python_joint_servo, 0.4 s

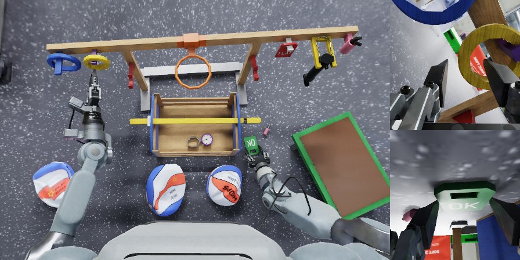R joints -58 42 -42 77 -123 -20 -25, 362 -265 11, 75 14 -64, -18 98 0, 59. L joints 75 -58 -21 -92 -92 -21 7, 570 361 348, 100 8 1, 3 -51 86, 40. Camera 155 -8 1213, 24 1 -97, 0 -100 -1
right.servo_j([-1.006, 0.740, -0.728, 1.342, -2.152, -0.340, -0.429])
right.gripper.move(0.059)
left.servo_j([1.312, -1.006, -0.370, -1.610, -1.603, -0.362, 0.127])
left.gripper.move(0.040)

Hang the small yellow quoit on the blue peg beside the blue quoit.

right.servo_j([-1.007, 0.740, -0.728, 1.339, -2.152, -0.343, -0.427])
right.gripper.move(0.074)
left.servo_j([1.238, -1.048, -0.338, -1.563, -1.568, -0.394, 0.082])
